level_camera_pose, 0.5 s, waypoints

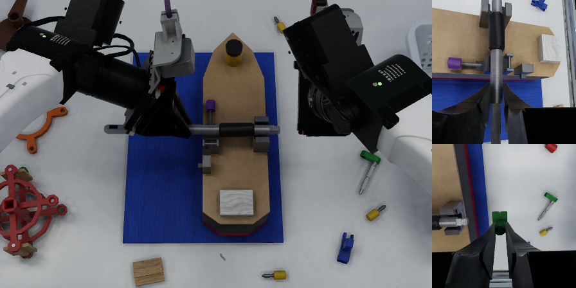R 145 705 319, 0 87 50, 100 0 0, 13. L -37 725 318, 87 47 -12, 0 -26 -97, 14. Camera 860, 1 93 37, 100 -1 0
R536676330500587550600500500013 L491681330587547488500474403014

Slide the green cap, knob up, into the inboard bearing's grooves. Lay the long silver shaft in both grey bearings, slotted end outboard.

R536676330501587550600500499000 L490685330586549488502473404000
